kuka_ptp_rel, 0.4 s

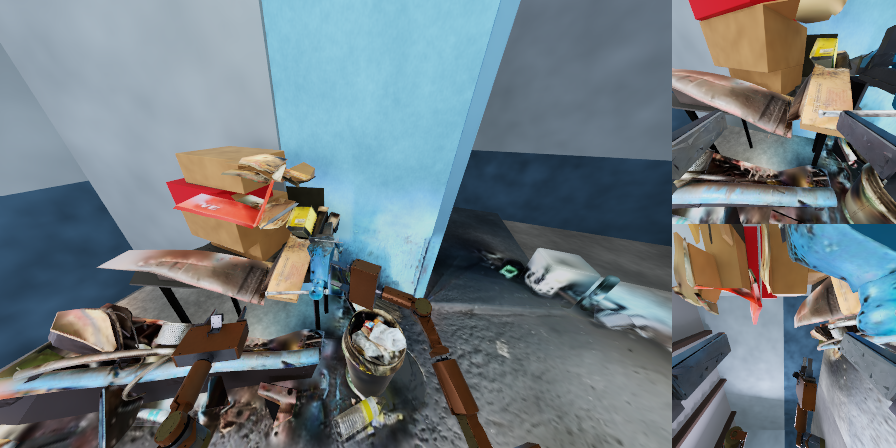R joints 118 -106 -80 -91 68 55 24, 588 -18 275, 50 87 0, 0 0 -100, 84. L joints 95 100 -61 -110 76 47 -71, 523 331 180, 98 9 -15, 9 -100 0, 84. Base. Camera 109 -2 739, 87 -4 -49, -4 -100 0

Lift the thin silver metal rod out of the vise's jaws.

SET_base({forward 13.0, left -14.9, turn_left 0.43})
